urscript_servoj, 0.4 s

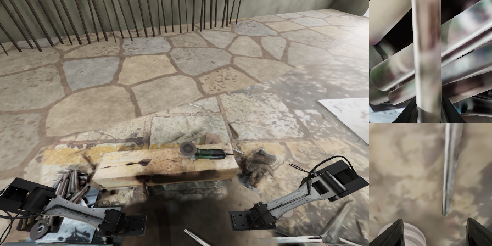R joints -71 124 79 -44 -2 -33, 128 -676 109, 4 -1 -100, -63 -78 -2, 55. L joints 77 141 101 -52 0 0, 98 738 76, 0 -4 -100, 98 -22 1, 20. Camera -102 43 1002, 65 -4 -76, -4 -100 2
servoj([-1.2474, 2.1656, 1.3790, -0.7674, -0.0351, -0.5713]) # right
rq_move(113) # right
servoj([1.3514, 2.4582, 1.7578, -0.9160, 0.0047, -0.0026]) # left
rq_move(204) # left

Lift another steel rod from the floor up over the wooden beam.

servoj([-1.2681, 2.2484, 1.4094, -0.7384, -0.0093, -0.5649]) # right
servoj([1.3436, 2.4834, 1.7546, -0.8502, 0.0162, -0.0371]) # left
rq_move(255) # left
